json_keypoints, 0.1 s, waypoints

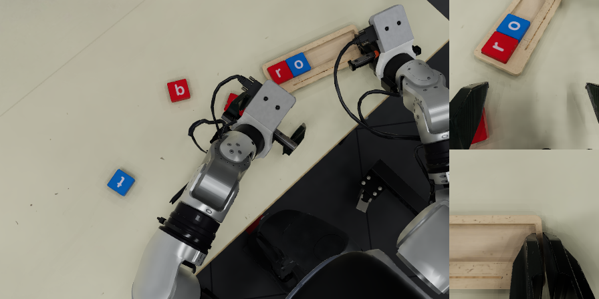R 256 -386 13, 78 -25 -58, -30 -95 1, 6. L 257 -189 39, 11 -76 -64, -99 -14 0, 84. Camera 139 37 845, 16 -15 -98, -69 -73 0
{"right": {"points": [163.3, -355.9, 82.3, 260.3, -373.7, 12.8, 252.6, -398.2, 13.0]}, "left": {"points": [244.0, -97.5, 114.9, 205.8, -196.5, 38.6, 308.3, -181.7, 38.4]}}

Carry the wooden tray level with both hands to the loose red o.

{"right": {"points": [167.2, -362.1, 81.6, 265.9, -369.7, 13.0, 262.3, -389.4, 12.9]}, "left": {"points": [243.2, -96.9, 114.5, 205.2, -196.1, 38.5, 307.8, -181.2, 38.4]}}
